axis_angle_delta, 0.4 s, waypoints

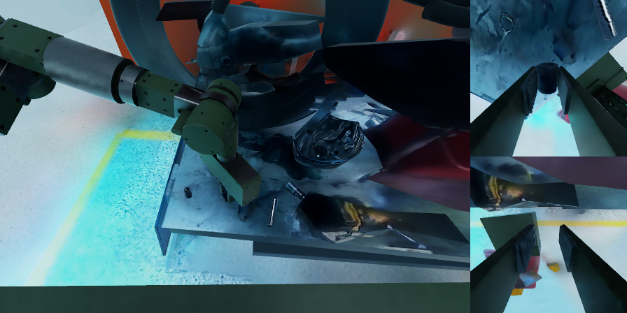R 263 -410 223, 0 0 -100, -10 -99 0, 31. L 403 11 73, 0 -1 -100, -80 -60 0, 24. Base. Head 0 52. Camera 141 -2 555, 61 -1 -79, -1 -100 0

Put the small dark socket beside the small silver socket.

right gripper: 3.0
left position: -0.4 5.1 -1.7; rotation: 0.01 -0.02 1.00 23.8; gripper: 0.8
base: 0.0 0.0 0.0
head: 0.0 -0.1
